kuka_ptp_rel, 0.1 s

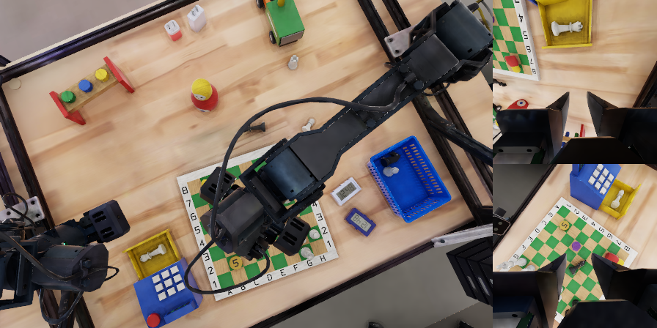R joints 15 126 109 -49 -8 -16, -151 36 108, -22 36 -91, 85 53 0, 38. L joints -26 61 41 -62 -15 65, -35 283 100, 17 -25 -95, 3 97 -25, 27. Camera -115 16 704, 10 -5 -99, -42 -91 0

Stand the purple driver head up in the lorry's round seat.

L: PTP_REL {A1 -2.06, A2 -0.42, A3 -0.42, A4 0.35, A5 -0.43, A6 2.17}
L: GRIP(25.4)
